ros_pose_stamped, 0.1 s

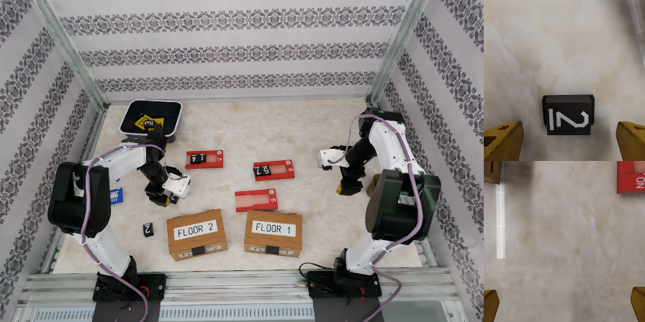R 279 -307 134, -2 32 -95, 100 6 0, 88. L 288 214 37, -5 -20 -98, -93 36 -3, 62. Camera -167 -41 893, 56 2 -83, -1 -100 -3
right_pose: {position: {x: 0.2786, y: -0.3072, z: 0.1343}, orientation: {x: -0.677, y: -0.718, z: -0.113, w: 0.117}}
right_gripper: {position: 0.0878}
left_pose: {position: {x: 0.2884, y: 0.2135, z: 0.0370}, orientation: {x: 0.560, y: -0.822, z: 0.068, w: 0.074}}
left_gripper: {position: 0.0618}

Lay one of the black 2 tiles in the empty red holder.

right_pose: {position: {x: 0.2785, y: -0.3070, z: 0.1344}, orientation: {x: -0.677, y: -0.718, z: -0.113, w: 0.117}}
left_pose: {position: {x: 0.2889, y: 0.2123, z: 0.0236}, orientation: {x: 0.568, y: -0.816, z: 0.061, w: 0.086}}
left_gripper: {position: 0.0623}
